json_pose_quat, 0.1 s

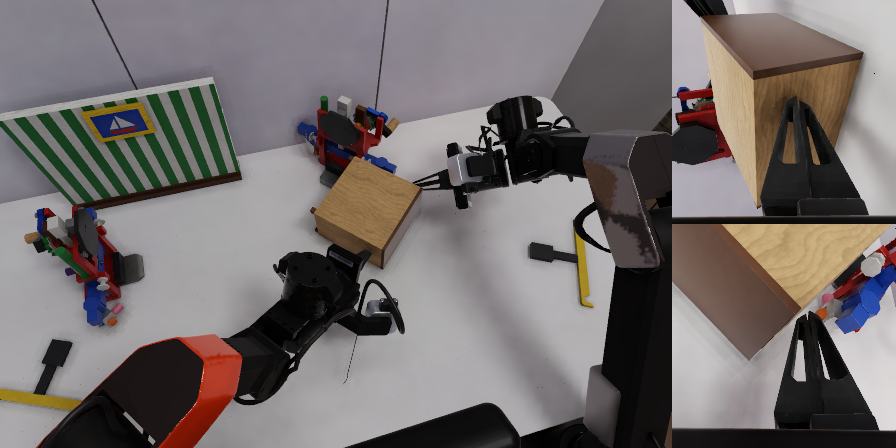R 448 -217 71, 30 85 -44, 88 -7 46, 0. L 350 -100 58, 59 -71 -39, -33 23 -92, 0. Camera 58 25 663, 51 -13 -85, -26 -97 0
{"right": {"position": [0.448, -0.217, 0.071], "rotation": [0.179, -0.537, -0.657, -0.498], "gripper": 0.000}, "left": {"position": [0.350, -0.100, 0.058], "rotation": [0.161, -0.324, 0.768, -0.527], "gripper": 0.000}}

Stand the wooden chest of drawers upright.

{"right": {"position": [0.438, -0.196, 0.080], "rotation": [0.227, -0.553, -0.637, -0.487]}, "left": {"position": [0.359, -0.094, 0.077], "rotation": [0.146, -0.352, 0.746, -0.546]}}
